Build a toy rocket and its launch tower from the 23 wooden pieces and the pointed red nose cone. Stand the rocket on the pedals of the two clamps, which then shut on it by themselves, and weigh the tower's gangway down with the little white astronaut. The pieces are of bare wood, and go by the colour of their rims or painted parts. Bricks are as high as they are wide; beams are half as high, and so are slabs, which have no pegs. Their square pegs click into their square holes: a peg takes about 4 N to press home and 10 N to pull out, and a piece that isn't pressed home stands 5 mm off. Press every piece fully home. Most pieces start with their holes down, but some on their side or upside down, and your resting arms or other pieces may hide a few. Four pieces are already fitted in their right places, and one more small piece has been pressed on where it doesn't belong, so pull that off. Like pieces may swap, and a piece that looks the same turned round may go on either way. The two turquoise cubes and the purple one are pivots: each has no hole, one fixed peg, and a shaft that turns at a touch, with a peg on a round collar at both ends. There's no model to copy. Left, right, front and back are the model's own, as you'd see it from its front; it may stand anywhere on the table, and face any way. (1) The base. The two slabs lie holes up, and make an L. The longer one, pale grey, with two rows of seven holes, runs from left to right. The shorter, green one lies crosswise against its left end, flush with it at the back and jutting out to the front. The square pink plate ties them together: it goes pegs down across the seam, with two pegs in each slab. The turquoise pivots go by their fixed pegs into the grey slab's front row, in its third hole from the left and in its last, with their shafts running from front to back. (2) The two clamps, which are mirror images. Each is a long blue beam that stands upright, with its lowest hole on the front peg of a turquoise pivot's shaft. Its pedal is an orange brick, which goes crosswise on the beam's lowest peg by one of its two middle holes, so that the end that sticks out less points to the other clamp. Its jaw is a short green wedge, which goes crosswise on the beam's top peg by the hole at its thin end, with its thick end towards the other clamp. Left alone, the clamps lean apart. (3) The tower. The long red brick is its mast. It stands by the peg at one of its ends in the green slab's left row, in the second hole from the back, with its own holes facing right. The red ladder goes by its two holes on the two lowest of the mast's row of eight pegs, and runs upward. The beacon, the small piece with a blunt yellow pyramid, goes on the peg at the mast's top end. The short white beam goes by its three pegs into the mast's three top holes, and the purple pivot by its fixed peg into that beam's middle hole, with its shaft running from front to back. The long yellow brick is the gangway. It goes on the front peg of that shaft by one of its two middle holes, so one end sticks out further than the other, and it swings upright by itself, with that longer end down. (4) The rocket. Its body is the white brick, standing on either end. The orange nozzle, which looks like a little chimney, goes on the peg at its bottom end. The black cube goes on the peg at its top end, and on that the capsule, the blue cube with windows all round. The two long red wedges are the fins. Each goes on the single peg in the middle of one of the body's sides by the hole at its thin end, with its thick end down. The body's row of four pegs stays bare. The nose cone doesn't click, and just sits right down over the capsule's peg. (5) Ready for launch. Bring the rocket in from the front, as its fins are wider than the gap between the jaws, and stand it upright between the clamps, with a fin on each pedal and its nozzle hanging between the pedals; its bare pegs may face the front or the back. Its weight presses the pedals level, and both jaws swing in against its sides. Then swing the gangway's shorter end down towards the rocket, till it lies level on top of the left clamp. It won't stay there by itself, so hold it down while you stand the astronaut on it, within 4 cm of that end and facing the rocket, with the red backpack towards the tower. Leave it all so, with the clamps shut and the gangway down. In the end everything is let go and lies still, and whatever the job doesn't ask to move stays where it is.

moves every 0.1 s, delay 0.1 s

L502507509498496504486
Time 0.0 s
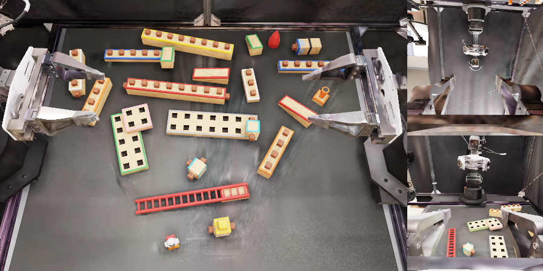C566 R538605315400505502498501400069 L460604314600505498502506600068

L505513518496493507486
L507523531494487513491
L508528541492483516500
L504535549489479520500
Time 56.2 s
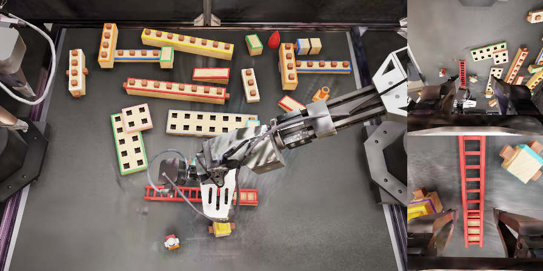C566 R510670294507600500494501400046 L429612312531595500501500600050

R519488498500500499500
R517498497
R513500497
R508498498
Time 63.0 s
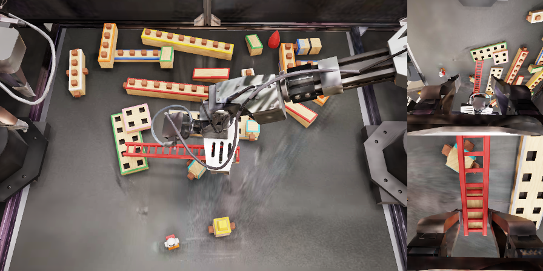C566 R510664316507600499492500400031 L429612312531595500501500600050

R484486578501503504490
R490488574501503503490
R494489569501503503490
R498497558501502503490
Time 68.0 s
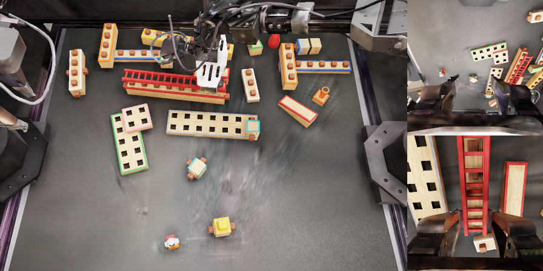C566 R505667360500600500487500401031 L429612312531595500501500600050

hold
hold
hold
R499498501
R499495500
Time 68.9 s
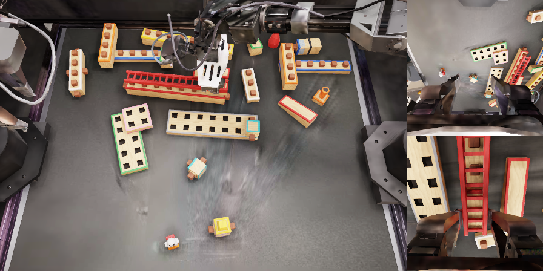C566 R506667359503600499487499401031 L429612312531595500501500600050

R496494502
R496496501
R496498501
R496499501
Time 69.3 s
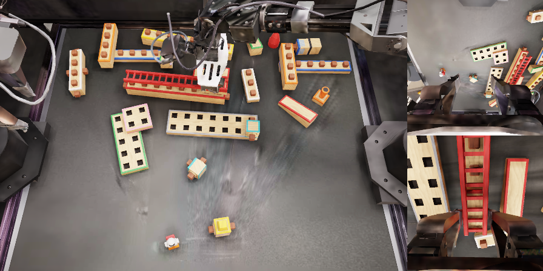C566 R506666359503600499487499401031 L429612312531595500501500600050

R497499501
R498499500
R498499500
R499499500
R498498500
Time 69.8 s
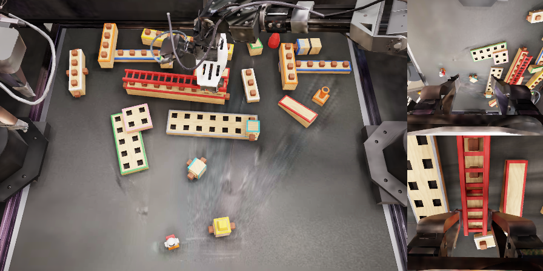C566 R506666359502600499487499401031 L429612312531595500501500600050

R498498501
hold
hold
hold
hold
R499499499
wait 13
R501501500
R500501500
R501502500
R501503499
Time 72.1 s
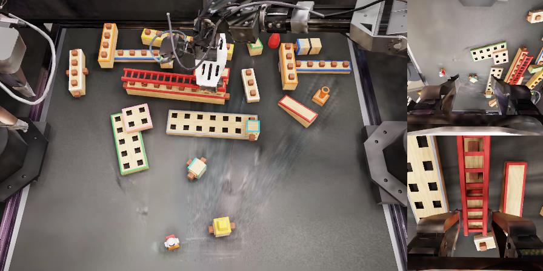C566 R505666360501600500487500401031 L429612312531595500501500600050

R501503500
R502504500
R502504499
R502504499
R503505499
R502504499
R502505500
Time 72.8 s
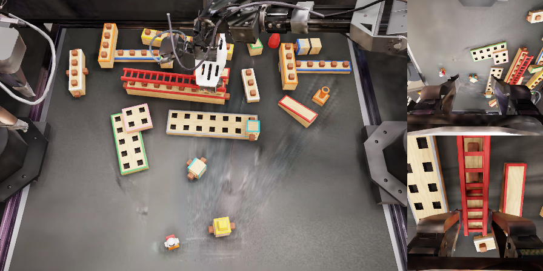C566 R505667360500600500487500401031 L429612312531595500501500600050

R501504499
R502505499
R501504500
R501504499
R501504500
R501504501
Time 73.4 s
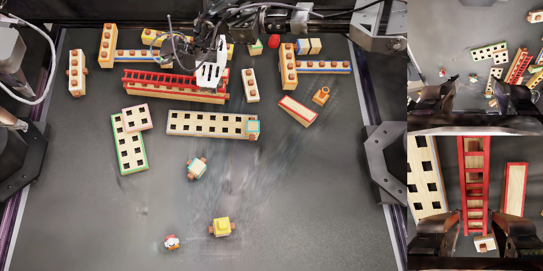C566 R505667359501600500487500401031 L429612312531595500501500600050

R500500500
R500500500
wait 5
R499499501
R499497501
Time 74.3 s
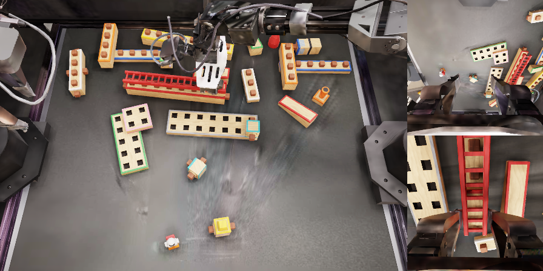C566 R505668359502600499487500401031 L429612312531595500501500600050

R499498500
R499495500
R499491500
R499489500
R498486501
R498489501
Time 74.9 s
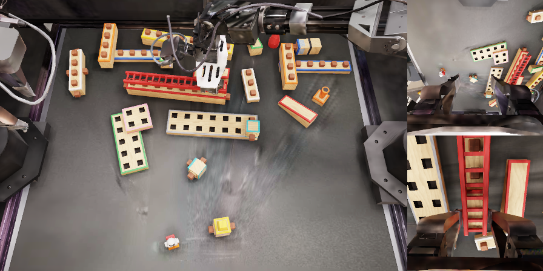C566 R506667359503600499487499401031 L429612312531595500501500600050

R497489501
R497492501
R497493501
R497495502
R497496501
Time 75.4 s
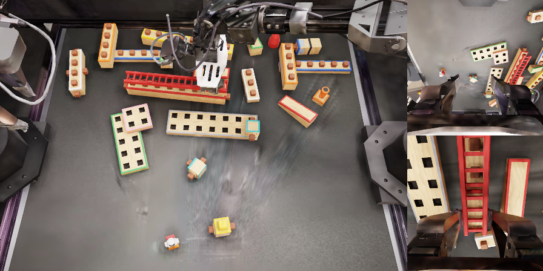C566 R506667359503600499487499401031 L429612312531595500501500600050

R498496501
R498495501
R499495500
R499495500
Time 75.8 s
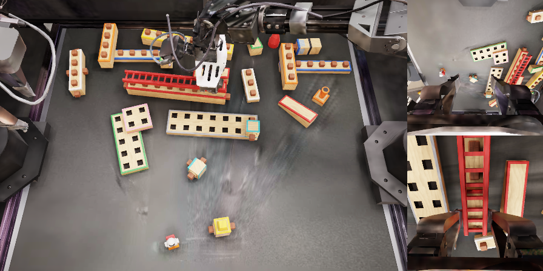C566 R505667359502600499487500401031 L429612312531595500501500600050

R499495500
R499496500
R500496501
R499496501
R500497500
R500497500
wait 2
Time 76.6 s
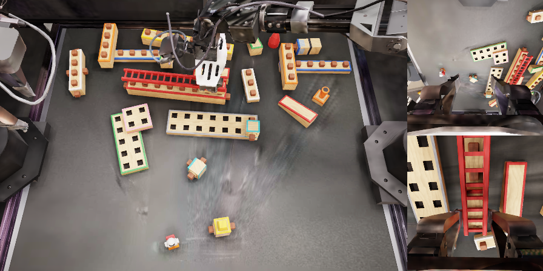C566 R505666359501600500487500401031 L429612312531595500501500600050

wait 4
R501500501
R503502502
R502502501
R501502502
R500502501
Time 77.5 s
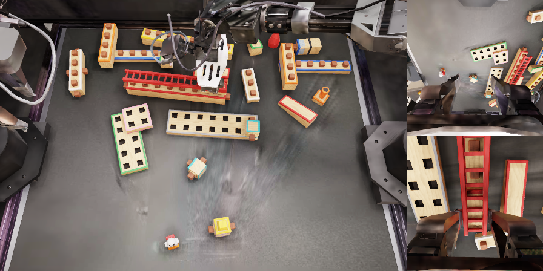C566 R506667359501600499487500401031 L429612312531595500501500600050

R501502502
R500501502
R500503501
R500503502
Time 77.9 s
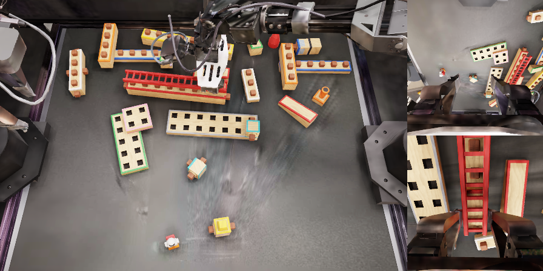C566 R506667359501600500487500401031 L429612312531595500501500600050

R500503501
R501503501
R501503502
R501504502
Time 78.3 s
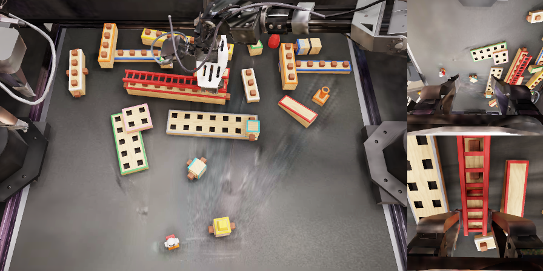C566 R506667359501600500487500401031 L429612312531595500501500600050

R500503501
R501504501
R501504501
R500504501
R502505501
R501504500
R500500500
R500500500
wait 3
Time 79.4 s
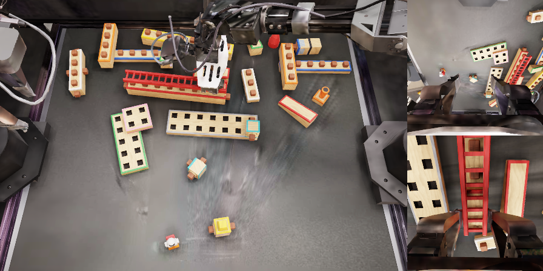C566 R506667359501600500487500401031 L429612312531595500501500600050

hold
R499497500
R499493501
R498491501500500501490
R497489500499500502490
R496490500
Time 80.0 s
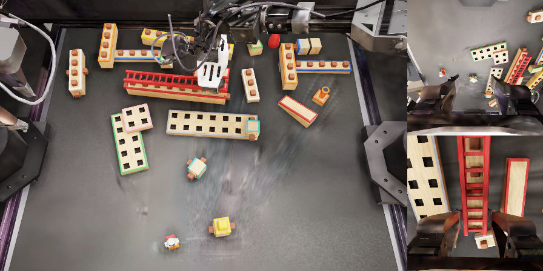C566 R506667359502600499487499401031 L429612312531595500501500600050

R497491502
R497493503
R497495502
R498497502
R497497503
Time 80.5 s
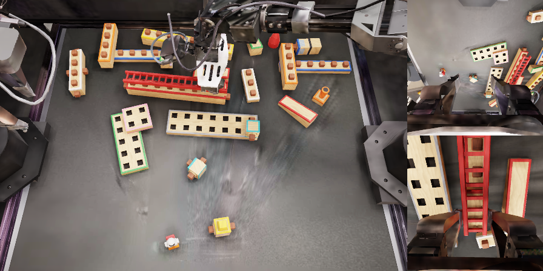C566 R506666358502600498487498401031 L429612312531595500501500600050

R497497502
R499498502
R499497502
R500497502
R499497501
R500497502
R500497502
R500497501
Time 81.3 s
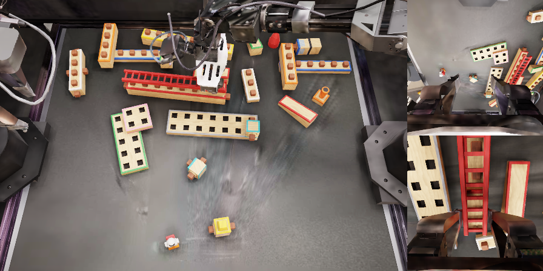C566 R505666359501600498487498401031 L429612312531595500501500600050

R500498501
hold
hold
hold
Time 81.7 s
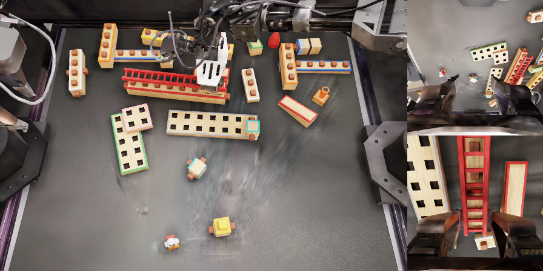C566 R505666359500600498487499401031 L429612312531595500501500600050

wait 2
R501501499
R501501499
R501502498
R501501498
R501501499
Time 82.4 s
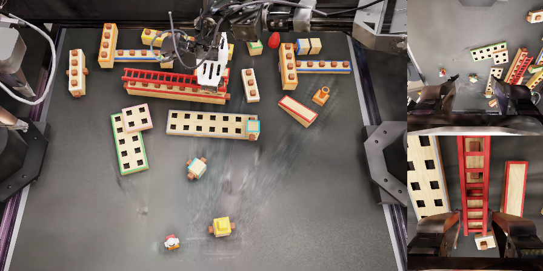C566 R505666359500600499487499401031 L429612312531595500501500600050

R501502499
R501503499
R500503499
R500503499
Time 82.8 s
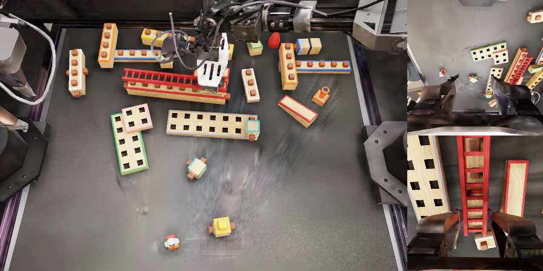C566 R506666359500600499487499401031 L429612312531595500501500600050

R501503500
R501504499
R500503500
R500503499
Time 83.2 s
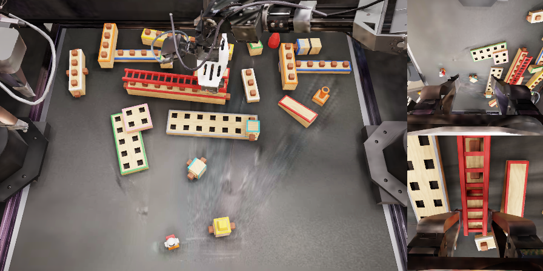C566 R506667359500600499487499401031 L429612312531595500501500600050

R500504500
R500503500
R501504499
R501505499
R500505499
R500504499
R501505499
R501505499
R501506499
R500506499
R501506499
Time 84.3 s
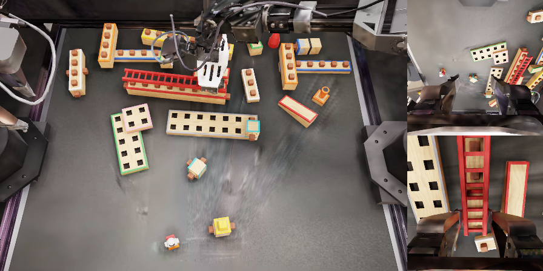C566 R505667359499600499487499401031 L429612312531595500501500600050

R501507499
R501507499
R501506500
R501506499
R501505499
R501505500
R501505500
R500500500500500500490
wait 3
R500496500
R500493500
R501490499
R499487498500498500490
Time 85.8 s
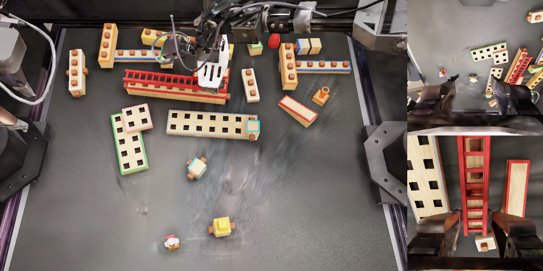C566 R506667359500600498487498401031 L429612312531595500501500600050

R498487499
R495488500501498502490
R495490501501499503490
R495492501501499503490
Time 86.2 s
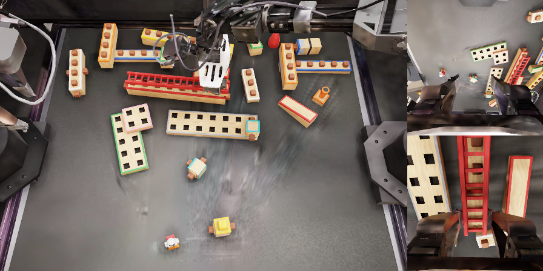C566 R507667358502600498487498401031 L429612312531595500501500600050

R495494501501499503490
R495495500
R496494500
R498495499
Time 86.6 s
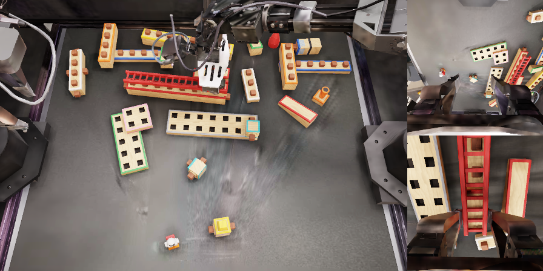C566 R506667359500600498488498401031 L429612312531595500501500600050

R498494499
R499494500
R498494499
R499494500
R499494500
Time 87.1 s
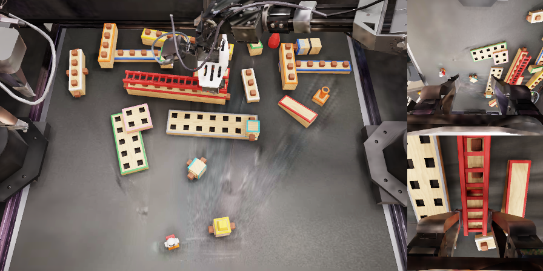C566 R506667359500600498488498401031 L429612312531595500501500600050

R499495499
R500496500
R499497500
hold
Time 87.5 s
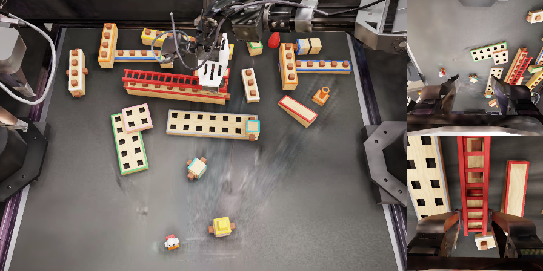C566 R506666359499600498488498401031 L429612312531595500501500600050

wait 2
R498500499
R498500500500499500490
R499501498
R498501499
R498502500
R498503500
R498504500
R498503501
R498505500
R498505500
R499506500
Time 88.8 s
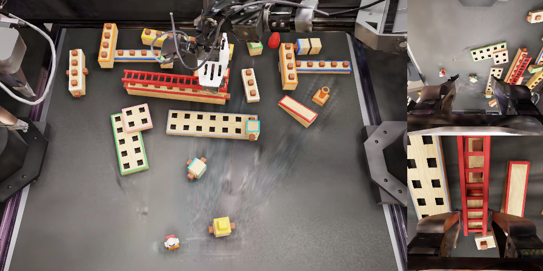C566 R506666359499600499489498401031 L429612312531595500501500600050

R499505499
R499506500
R500506500
R500506500
R500506500
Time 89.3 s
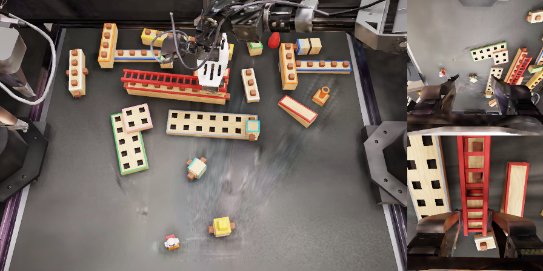C566 R505666359499600499489499401031 L429612312531595500501500600050

R501507499
R501507499
R501506499
R500505499
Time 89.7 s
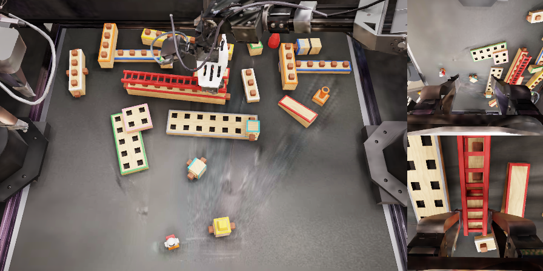C566 R505667359499600499489499401031 L429612312531595500501500600050

R501503499
R500502500
R500503499
R501504499
R501504500
R500500500
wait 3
R499496499
R500493500
R499490501499500503490
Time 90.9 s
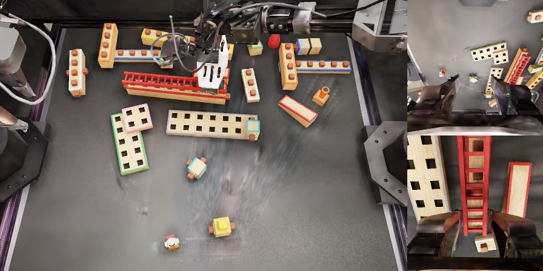C566 R506667358500600498489498401031 L429612312531595500501500600050

R499488503499499505490
R499487505499500505490
R500488505500501504490
R501490506501502503490
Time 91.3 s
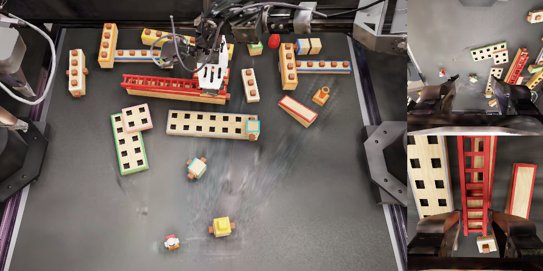C566 R505667357499600496491496400031 L429612312531595500501500600050

R501492506501501503490
R500493506501501503490
R501494506
R501494505
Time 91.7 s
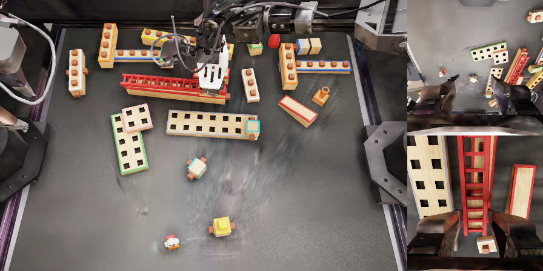C566 R505667357497600497491496400031 L429612312531595500501500600050

R501493506
R501494505
R501494505
R501494505
R502494505
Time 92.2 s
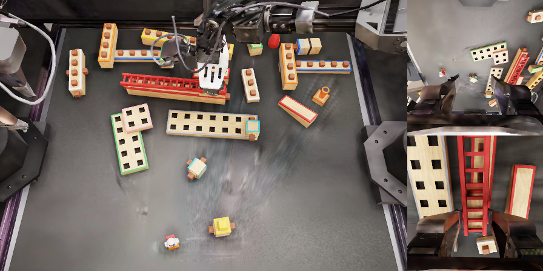C566 R505667357497600497491496400031 L429612312531595500501500600050

R501495505
R500495502
R499496500
R499497499
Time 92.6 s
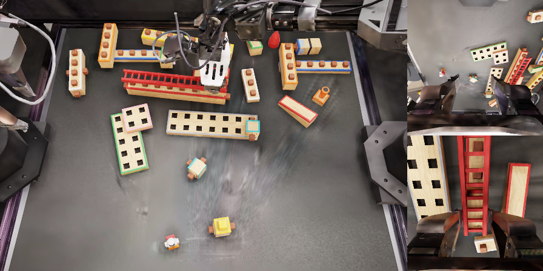C566 R505666359496600497490497401031 L429612312531595500501500600050

R499498500
R499498500
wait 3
R500500500
R500501502
hold
R500502502
R500502502
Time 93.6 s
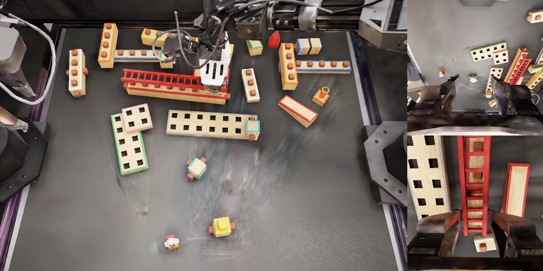C566 R505666359496600497491497400031 L429612312531595500501500600050

R501503502
R500504502
R501504501
R501504501
R502505501
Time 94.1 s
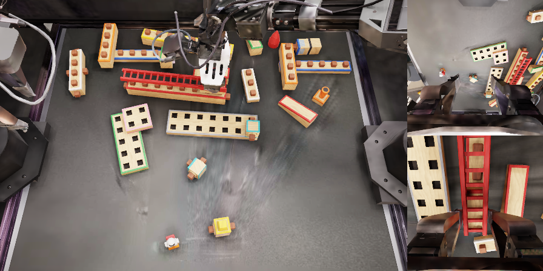C566 R505666359495600497491497400031 L429612312531595500501500600050

R502505501
R502506501
R502506500
R502505501
R502505501
R502506501
R501506500
R501505500
